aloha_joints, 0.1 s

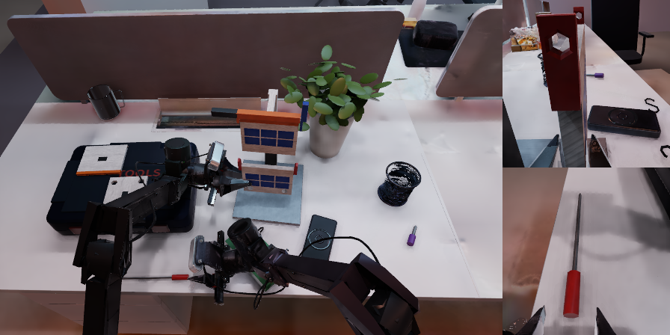R joints 47 125 75 16 -40 -26, 278 176 42, -7 90 -43, 100 8 0, 30. L joints -10 134 95 21 85 20, 478 53 148, -9 -100 -1, -100 9 0, 11. Camera 4 -4 815, 61 6 -79, 5 -100 -3
[-0.174, 2.344, 1.664, 0.358, 1.489, 0.349, 0.13, 0.812, 2.182, 1.309, 0.281, -0.694, -0.447, 0.34]

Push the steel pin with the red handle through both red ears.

[-0.174, 2.344, 1.664, 0.358, 1.489, 0.348, 0.00, 0.833, 2.237, 1.334, 0.325, -0.670, -0.427, 0.34]
